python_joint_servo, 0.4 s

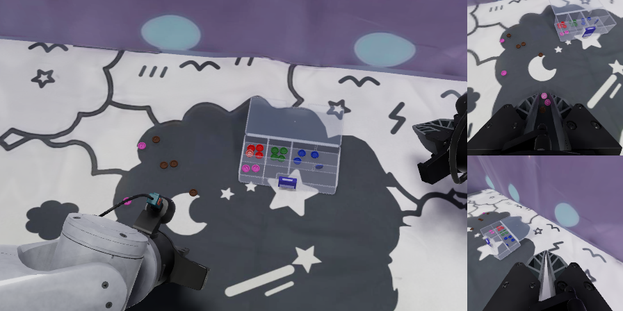R joints -21 -38 -20 -60 80 -3 23, 574 -265 73, 62 48 -62, 61 -79 0, 0. L joints 48 -53 -10 -101 -96 29 55, 406 47 14, 45 -15 -88, -31 -95 0, 18. Camera 89 -54 842, 49 3 -87, 6 -100 0
right.servo_j([-0.364, -0.672, -0.349, -1.044, 1.400, -0.058, 0.409])
right.gripper.move(0.000)
left.servo_j([0.840, -0.922, -0.168, -1.768, -1.684, 0.510, 0.960])
left.gripper.move(0.018)

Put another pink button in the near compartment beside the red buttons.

left.servo_j([0.843, -0.924, -0.165, -1.753, -1.676, 0.508, 0.944])
left.gripper.move(0.001)
